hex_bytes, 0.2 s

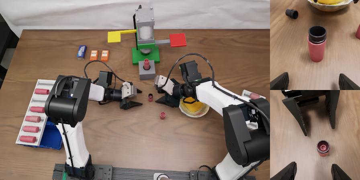R 45 773 323, -71 69 13, 24 7 97, 46. L -43 834 345, 91 41 3, 3 0 -100, 58. Camera 856, -7 90 42, 100 8 0

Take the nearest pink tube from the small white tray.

60487562C7ED606873A1180080080080080080060F
